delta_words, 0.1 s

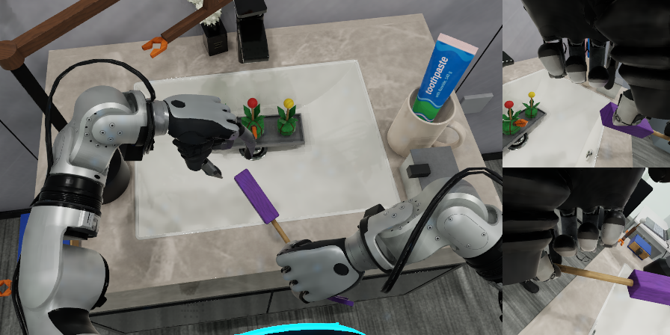R 76 582 130, -11 92 38, 81 -14 57, 6, tips -6 -88 145, -9 -110 144, 6 -80 107, 19 -83 99, 33 -86 91. L -25 504 252, 36 88 -31, 81 -13 57, 37, tips -7 68 148, -10 120 145, 7 78 106, 19 80 98, 33 85 91. Camera 669, 0 90 44, 100 0 0

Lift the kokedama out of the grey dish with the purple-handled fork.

R left 1 up 1 near 1 tipaway 0 close 6t500500500 L right 0 tipaway 0 open 3i500500500
